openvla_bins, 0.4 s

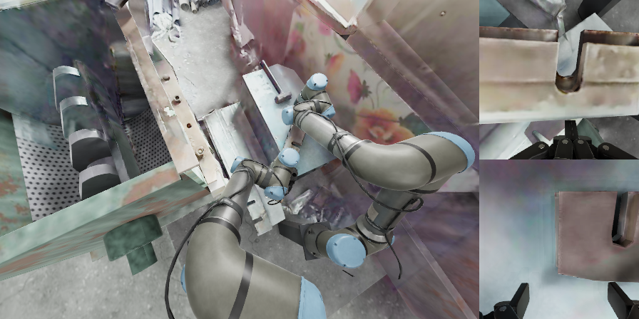R 326 -267 1003, -1 22 98, -37 91 -21, 88. L 157 109 902, -8 40 91, -35 85 -40, 0. Camera 895, 6 -27 -96

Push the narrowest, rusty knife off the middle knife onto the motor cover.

133 131 128 127 128 128 254 133 130 127 128 128 128 0
